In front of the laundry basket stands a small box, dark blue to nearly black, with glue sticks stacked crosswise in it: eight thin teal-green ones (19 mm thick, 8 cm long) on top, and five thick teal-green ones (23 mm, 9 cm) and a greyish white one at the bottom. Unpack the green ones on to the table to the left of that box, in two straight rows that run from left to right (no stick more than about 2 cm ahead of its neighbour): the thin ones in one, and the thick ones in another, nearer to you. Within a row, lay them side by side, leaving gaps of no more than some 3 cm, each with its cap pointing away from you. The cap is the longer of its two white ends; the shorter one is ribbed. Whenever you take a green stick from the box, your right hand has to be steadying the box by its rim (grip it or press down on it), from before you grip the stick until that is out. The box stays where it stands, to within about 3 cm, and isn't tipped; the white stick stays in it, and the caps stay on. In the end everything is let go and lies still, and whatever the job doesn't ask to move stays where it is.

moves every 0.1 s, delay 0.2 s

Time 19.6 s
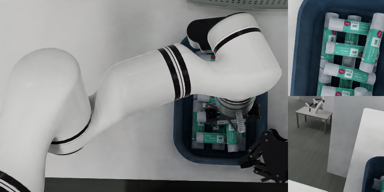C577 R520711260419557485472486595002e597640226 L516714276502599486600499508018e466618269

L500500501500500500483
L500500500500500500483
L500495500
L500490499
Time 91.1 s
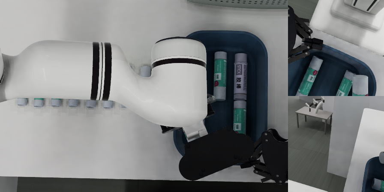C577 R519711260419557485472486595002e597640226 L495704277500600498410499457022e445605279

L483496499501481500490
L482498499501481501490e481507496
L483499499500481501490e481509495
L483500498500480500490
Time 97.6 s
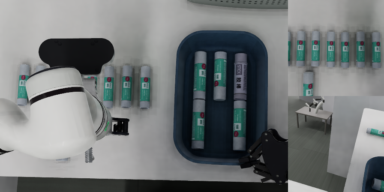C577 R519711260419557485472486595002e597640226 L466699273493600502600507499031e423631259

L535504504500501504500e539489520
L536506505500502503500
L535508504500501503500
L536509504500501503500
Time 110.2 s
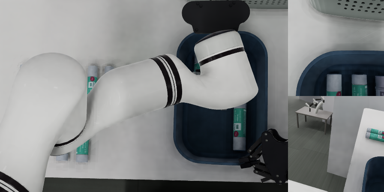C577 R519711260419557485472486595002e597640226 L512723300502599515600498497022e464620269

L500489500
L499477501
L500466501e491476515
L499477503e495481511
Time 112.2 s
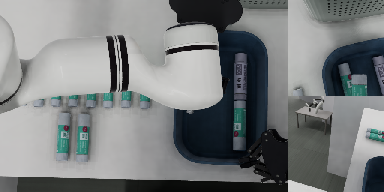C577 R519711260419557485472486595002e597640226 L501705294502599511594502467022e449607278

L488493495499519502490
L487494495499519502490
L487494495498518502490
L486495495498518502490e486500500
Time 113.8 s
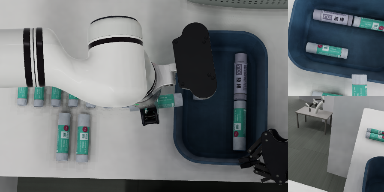C577 R519711260419557485472486595002e597640226 L480701284500600500502500400022e429601278

L487505494499518500490
L488506494498518499490
L488507495498519499490
L488507495499518500490
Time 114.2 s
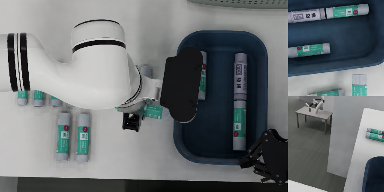C577 R519711260419557485472486595002e597640226 L475703281501600498473498404022e425602277

L488507494499518500490
L489507495498519499490
L488507495498519499490
L488508495498518499490e489506494
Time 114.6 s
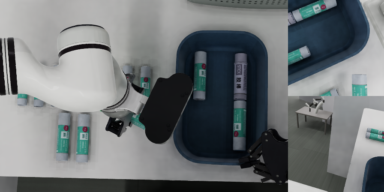C577 R519711260419557485472486595002e597640226 L471706279500600496449496414022e422603276

L488508495498518499490e489507494
L489508495498518499490
L489508496499518498490
L488508495498518498490
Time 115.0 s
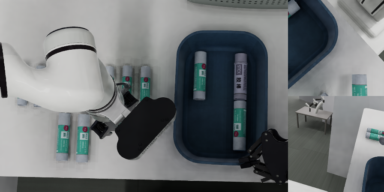C577 R519711260419557485472486595002e597640226 L466709276500600492424495435022e418605274

L488509495498518498490
L490509496498518498490
L489510496499518498490
L490510496499518498490e492512492
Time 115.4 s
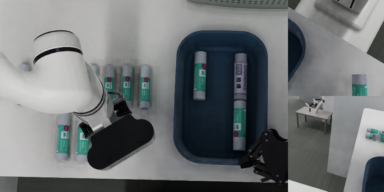C577 R519711260419557485472486595002e597640226 L462713275500599490410496457022e416606272

L490511496498518498490e493514491
L492512495498518498490
L493512496498517498490
L496508498499510499490
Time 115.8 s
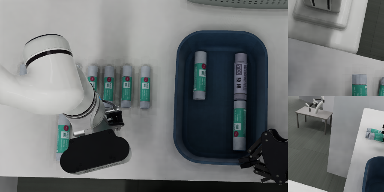C577 R519711260419557485472486595002e597640226 L458717273500599487401498484022e414609270

L498507499500505499490
L499508499500506499490e498511494
L497508499499506499490e498512494
L498506499499504499490
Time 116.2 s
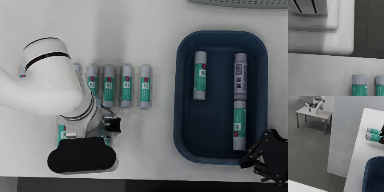C577 R519711260419557485472486595002e597640226 L456720272500599486400499497022e414611269

L499505500
L501506500
L500506500
L499505501
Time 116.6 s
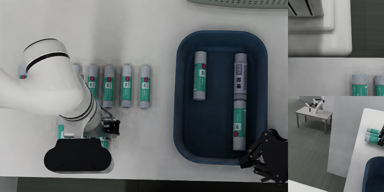C577 R519711260419557485472486595002e597640226 L456722272500599485400500501022e413613268

L499503501500500500514
L500502500500500500508e499506496
L500501500500500500506e499506496
hold
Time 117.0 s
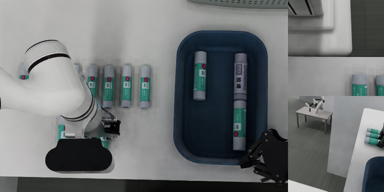C577 R519711260419557485472486595002e597640226 L456724272500599485400500501031e414615267

hold
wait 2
L501485501
L501469501
L517461504
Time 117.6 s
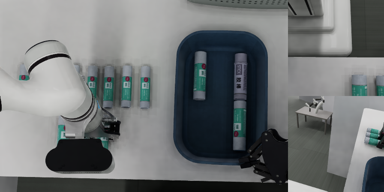C577 R519711260419557485472486595002e597640226 L456720271500599485400500501030e414613268

L532462507501500499500
L539469507502502497500
L532478504502501497500
L531485503502501497500e515502506
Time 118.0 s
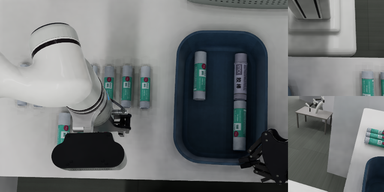C577 R519711260419557485472486595002e597640226 L468706274502599487400502501030e418608272

L533488504502501496500e517505506
L535493505503500496500
L535496506503500496500
L537500505503501496500
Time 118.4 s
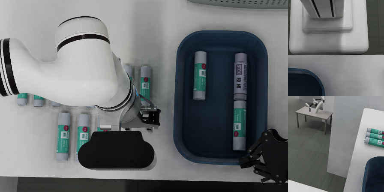C577 R519711260419557485472486595002e597640226 L479702275507599490400507501030e424609274

L536502506503500496500
L536505505503500495500
L536506505503500495500
L536508504502501496500
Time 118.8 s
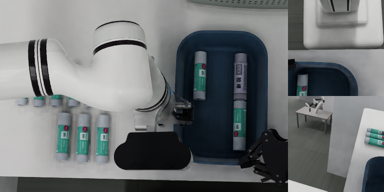C577 R519711260419557485472486595002e597640226 L494703277513599494401513501030e433611276

L535509505502501496500e523514497
L532510504503500496500e521515495
L528511502502500497500
L521509501501500498500
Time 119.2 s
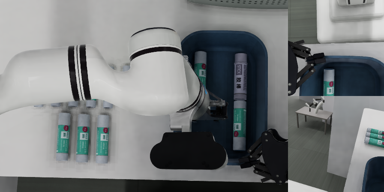C577 R519711260419557485472486595002e597640226 L508707279519598498402519502030e441615275

L515508501501500498500
L512509501
L510508501
L509506500501501499500
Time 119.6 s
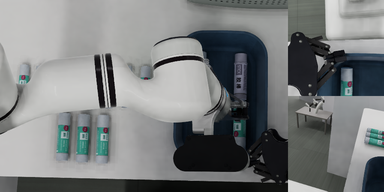C577 R519711260419557485472486595002e597640226 L515711280521598499402521502030e446618274

L506506500
L503506500
L502506500
L503505499
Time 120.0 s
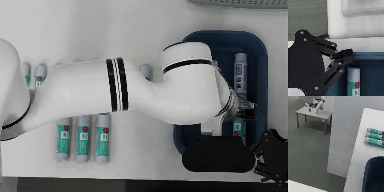C577 R519711260419557485472486595002e597640226 L518713280522597499403522503030e449619273

L503505499e504496502
L503505500e504495502
L501502501
hold
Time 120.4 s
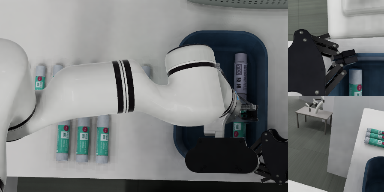C577 R519711260419557485472486595002e597640226 L519715280522597499403522503030e450619273

hold
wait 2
L503511500
L505522501
L504520499
